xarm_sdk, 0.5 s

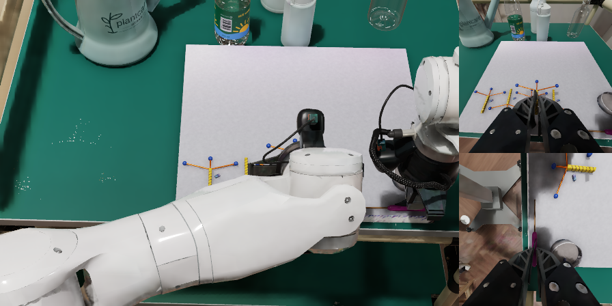R 517 -234 31, -1 1 -100, 100 3 -1, 8. L 550 -70 81, 67 2 -74, 4 -100 1, 4. Camera 26 14 870, 56 1 -83, 4 -100 1
right.set_servo_cartesian([517.5, -234.4, 30.7, -179.6, -0.4, 91.6])
right.set_gripper_position(82)
left.set_servo_cartesian([550.3, -70.0, 81.0, 179.3, -42.1, 2.9])
left.set_gripper_position(40)

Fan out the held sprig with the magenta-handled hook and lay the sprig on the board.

right.set_servo_cartesian([517.7, -235.4, 30.1, -179.6, -0.2, 91.4])
right.set_gripper_position(231)
left.set_servo_cartesian([550.0, -70.9, 80.8, 179.3, -42.0, 2.7])
left.set_gripper_position(0)
